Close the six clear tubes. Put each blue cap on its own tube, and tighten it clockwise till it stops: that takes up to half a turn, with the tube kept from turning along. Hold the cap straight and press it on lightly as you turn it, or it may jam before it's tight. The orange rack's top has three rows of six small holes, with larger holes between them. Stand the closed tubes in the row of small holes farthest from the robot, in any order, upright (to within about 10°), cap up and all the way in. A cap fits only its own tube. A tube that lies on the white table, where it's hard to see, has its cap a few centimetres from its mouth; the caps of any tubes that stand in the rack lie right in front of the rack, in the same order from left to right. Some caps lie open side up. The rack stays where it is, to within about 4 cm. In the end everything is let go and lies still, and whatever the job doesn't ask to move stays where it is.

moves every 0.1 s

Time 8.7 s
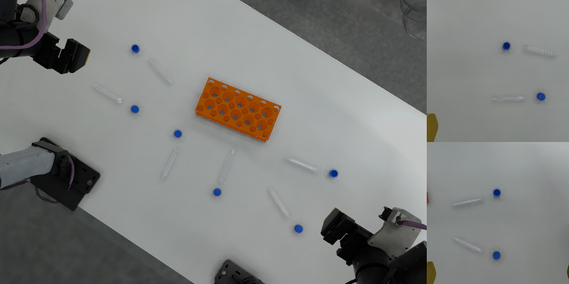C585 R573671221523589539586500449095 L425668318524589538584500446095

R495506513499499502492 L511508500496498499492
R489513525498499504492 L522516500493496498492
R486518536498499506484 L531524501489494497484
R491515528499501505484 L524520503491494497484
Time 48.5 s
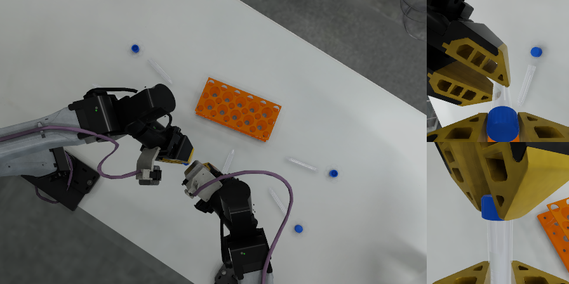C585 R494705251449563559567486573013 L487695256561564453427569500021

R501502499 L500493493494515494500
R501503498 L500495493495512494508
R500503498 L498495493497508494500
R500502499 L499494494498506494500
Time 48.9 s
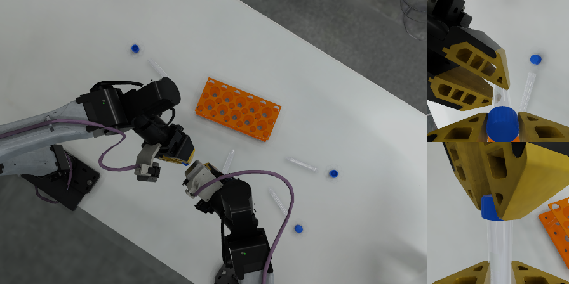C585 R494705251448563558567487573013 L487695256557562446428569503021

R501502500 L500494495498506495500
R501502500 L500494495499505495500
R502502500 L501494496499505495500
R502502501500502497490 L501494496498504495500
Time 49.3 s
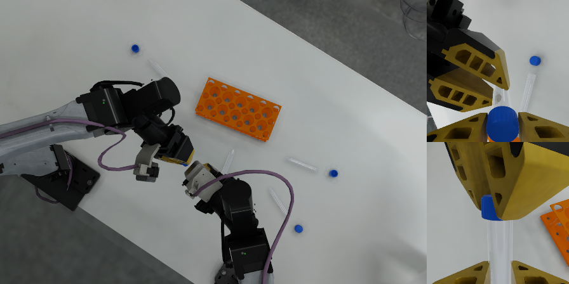C585 R494705251448563558566487574013 L486694256557561445428570504021

R502502501500502497490 L501494496498504495500
R503502501501502497490 L501494496498503495500
R503503501501502497490 L501495496498503495500
R503503501501502497490 L501495496498503495500
R503503501501502497490 L501495496498503495500
R503503501501502497490 L501495497499503495500
R503503501501502497490 L502495497498503495500
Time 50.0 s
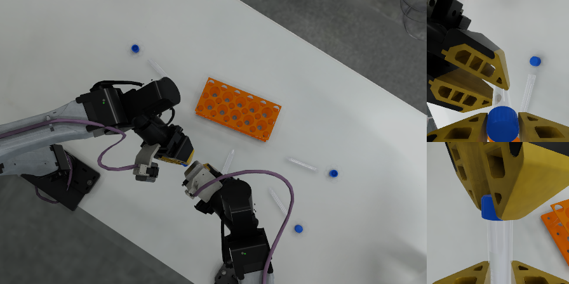C585 R494705251448563558566488574013 L486694256557561445429570504021

R503503501501502497490 L501495497498503496500
R503503501501502497490 L501495496498503496500
R503503504505496498490 L501495496498503496500
R503503506509491498490 L501495496498502496500
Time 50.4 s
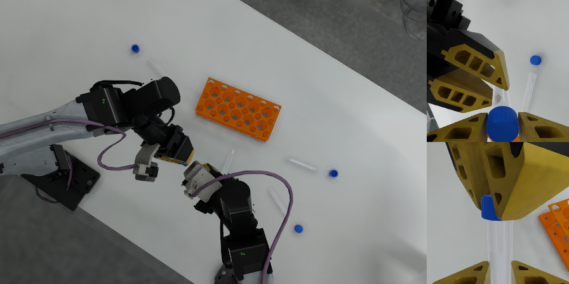C585 R494705251449562559566485574013 L486694256557561445430571506021

R503503507510490498490 L501495496497502497500
R500503507512485499490 L501495496497502497500
R500504509514483499490 L500496495497502498500
R499504507513485500490 L500496495497502498500
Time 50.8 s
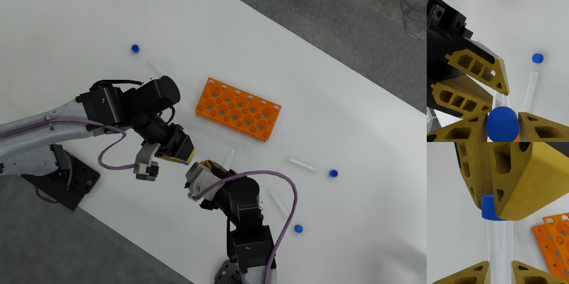C585 R495705254443557559557475579013 L487694256558561446430571506021

R498503504509489500490 L500496495497502498500
R498503501505493500490 L500496495497502498500
R499503500502496500490 L499496495497502498500
R499503500501497501490 L500496495497502498500
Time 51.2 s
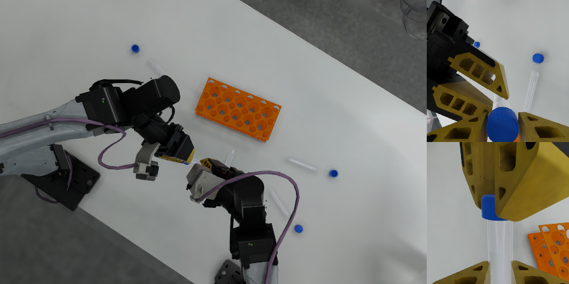C585 R495705255441554559552470580013 L487694256558561446431572506021

R499504500501497501490 L500496495497502498500
R499504500500497502490 L500497496497502498500
R499504500 L500497496497502498500
R498504500 L500497496497502498500
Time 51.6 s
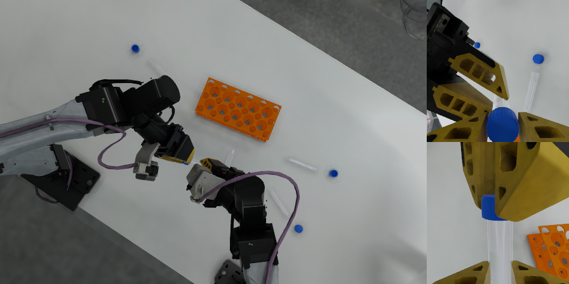C585 R495705255440554559552470580013 L487694256558560445431572506021

R499504500 L500497496497502498500
R499504500 L500497496497502498500
R499504500 L500497496497502498500
R499504500 L500497495498502498500
R499504500 L500497495498502499500
R499504500 L500497496498501499500
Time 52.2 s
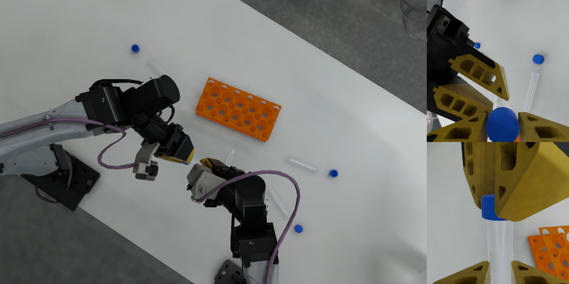C585 R495705255439553558551470581013 L487694256558560445431572505021

R499504499 L500497496498501498500
R500503499 L501497496498501498500
R500503499 L501497496498501498500
R500503499 L501497496498501498500
R500503499499501500534 L501497496498501498490
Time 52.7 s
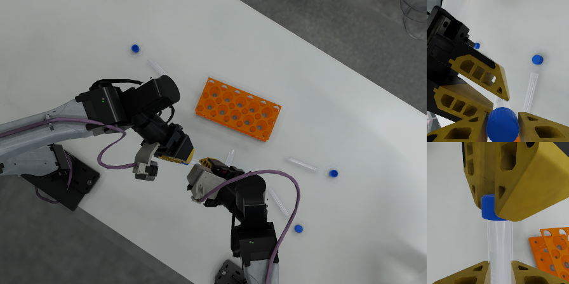C585 R495705255438553558550470581017 L487694256558560445431572505021

R500503499499501500534 L501497497498501498490
R501503500499501499524 L500498497
R503506500498502499500 L498501498
R504507500498503498500 L496503499
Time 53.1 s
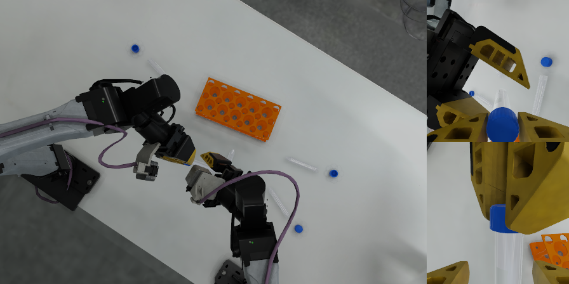C585 R494704255436551558549469582045 L488692256560557443434575505020

R504507500497503498500 L496504499500499503490
R505507500497503498500 L495505499500499504490
R505508500497503498500 L495505500500499504490
R505508500497504498500 L495505500500499504490
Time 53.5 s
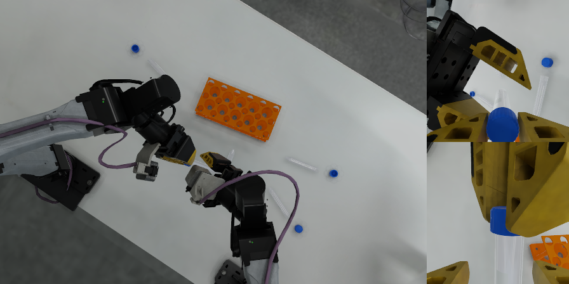C585 R493704255435551557548469582045 L488692255560556443434575506020

R505508500497504498500 L495505500500499504490
R505507500497504498500 L495505500500499504490
R506508500497504498500 L495505500500499504490
R514501492497504498500 L495505500500499504490
R523495484496504497500 L496504500500499503490
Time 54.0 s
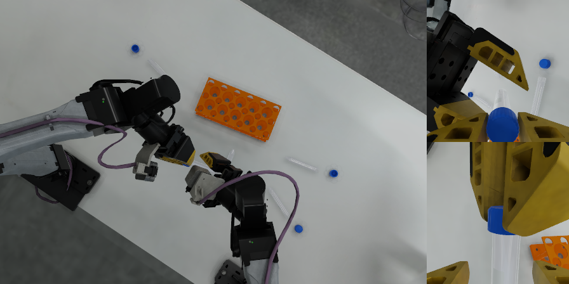C585 R494703255435550557548469582045 L487692255559557442433574505020

R526496480496502494500 L501501511499493507490
R526500479495501490500 L505499523497487512490
R517513485494498484507 L507497532495482517490
R512521490493496480507 L509496540495478519490
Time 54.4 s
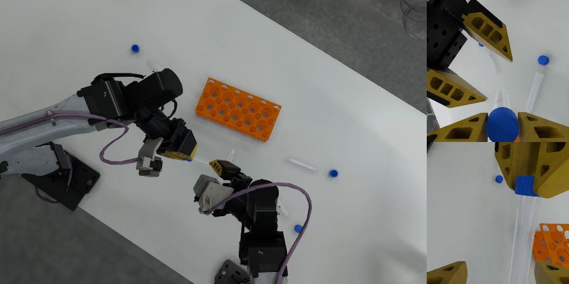C585 R499702250437554556545467583048 L488691258558559444428570498020

R511528493493494476500 L506499541495476520490
R512534495492494473500 L503501539494476521490
R512535494492492471500 L501502539494476522490
R514533493492491471500 L500502539494475522490
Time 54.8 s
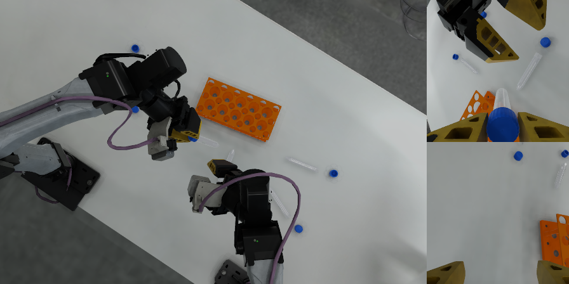C585 R499710250444570545526462589051 L491689271559566454420555476020

R516530492493490471500 L500503538494475521490
R517529489493490471500 L501504535494475521490
R517528487492488471500 L505505533494474520490
R517527486492487471500 L509506532494473520490
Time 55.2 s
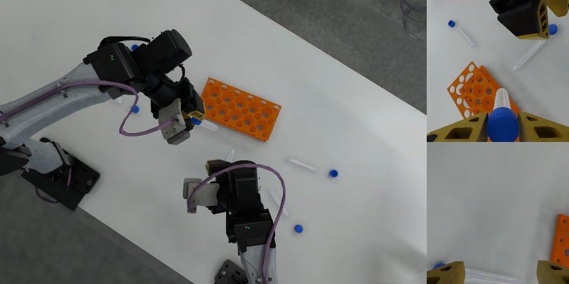C585 R500717249455582535504462592051 L494688279557573462419539455020

R519525486491486472500 L510507531494472519490
R520524484491486472500 L511507532495472518490
R521521483491485473500 L510507532495471517490
R521520481491484473500 L510507532496471517490
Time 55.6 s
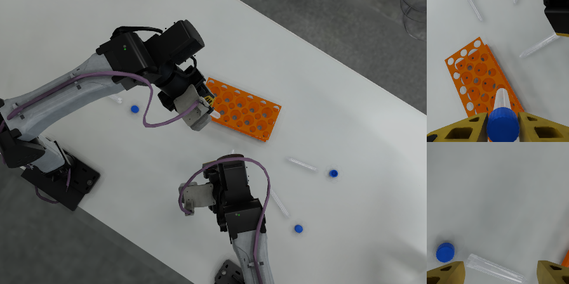C585 R501723247467591525480468592051 L498689287553579470428524435020

R522518481490483474500 L510507532496470516490
R522517480489482474500 L510508532496470515490
R523515480489482475500 L510508531496470514490
R524513479488481475500 L510509531497470514490
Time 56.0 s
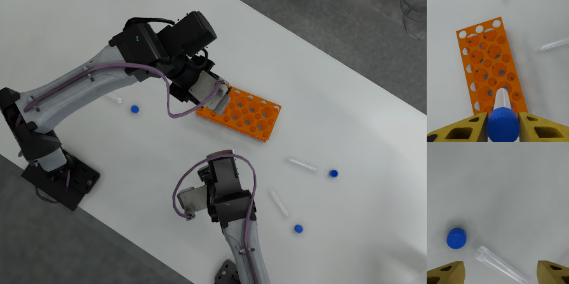C585 R502727245480597515457477588051 L502689294550584479445512417020

R524512479488482476500 L513508529497469513490
R524511479488482476500 L515508527497469513490
R523515480489485479500 L517509525498469513490
R523517482490488482500 L519510521498469512490
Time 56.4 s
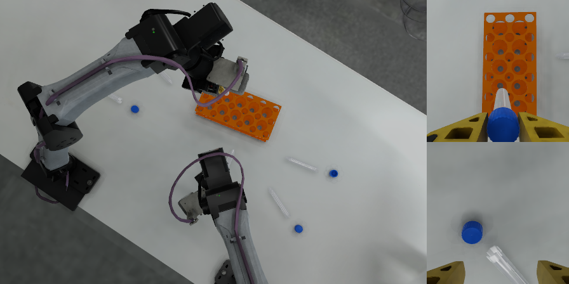C585 R504731243491599507440489579051 L508690301546588488469504405020

R521513485492493485500 L518513517498469512490
R519508486494496487500 L517514516498468511490
R517504486495499489500 L515515516499468510490
R517503486494500490500 L514516516500468510490
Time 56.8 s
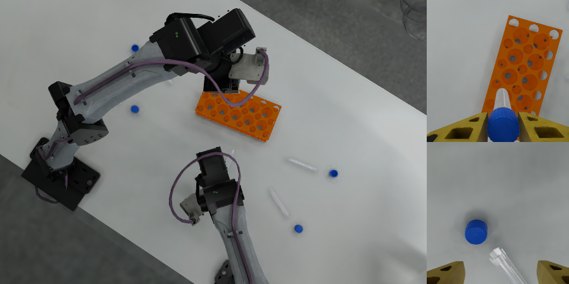C585 R504733243494600505436492576051 L516693303541591497494499400020

R517503486494500490500 L507514514501475508490
R517503486494501490500 L504515512501479507490
R517503486494501491500 L499517511501481507490
R517503485494501491500 L502515511502484505490
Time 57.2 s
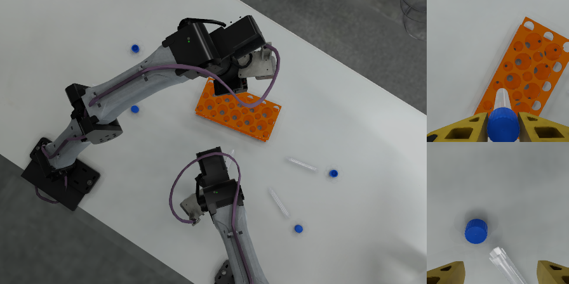C585 R504733243495600506435492576051 L518695304537593502513497401020

R517503485494501491500 L503516511503488503490
R517503485494501491500 L502515510504492502490
R517503485494501491500 L502514510504494502490
R517503485494501491500 L503501510506495498490
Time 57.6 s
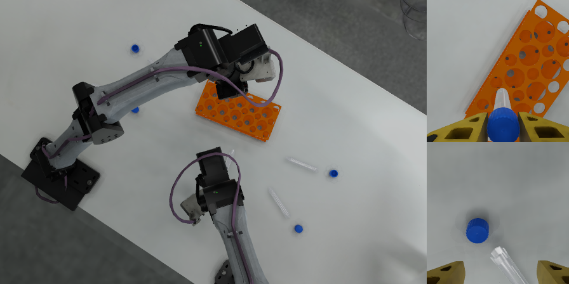C585 R505733243496600505435494576051 L517704304530595501519495402020

R515502486494501492500 L506493511507496495490
R512501488495501493500 L504492510507496496490
R508500491496501495500 L504487510507497496490
R506500493497501497500 L502488509507497497490
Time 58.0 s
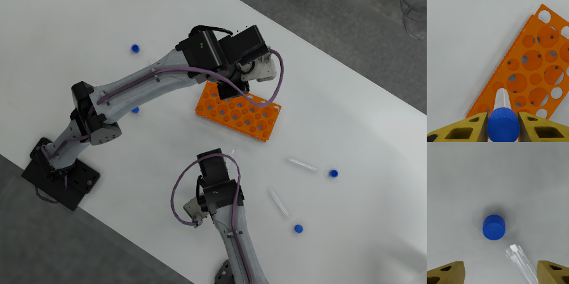C585 R507733241501600503435499576051 L518705304531595502521495402020

R505500494497501498500 L501488508507498497490
R504500495498501498500 L501488508506498497490
R503500495498501498500 L501486508506498497490
R503500495 L501484508506498497490
